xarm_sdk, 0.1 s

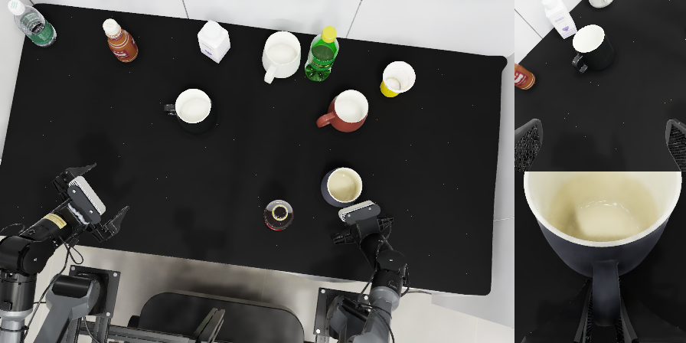R 235 -297 36, 58 28 -77, 42 -91 -1, 13. L 214 220 249, 62 -38 -69, -71 -64 -28, 99. Camera 122 -86 1299, 15 1 -99, 9 -100 0
right.set_servo_cartesian([234.7, -296.5, 36.0, -179.2, -39.7, 24.5])
right.set_gripper_position(110)
left.set_servo_cartesian([214.3, 219.6, 249.4, -157.6, -41.7, -63.1])
left.set_gripper_position(847)

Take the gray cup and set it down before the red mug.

right.set_servo_cartesian([234.4, -302.1, 30.3, -179.5, -39.2, 23.7])
right.set_gripper_position(0)
left.set_servo_cartesian([212.3, 221.5, 241.8, -159.5, -40.0, -62.2])
left.set_gripper_position(850)
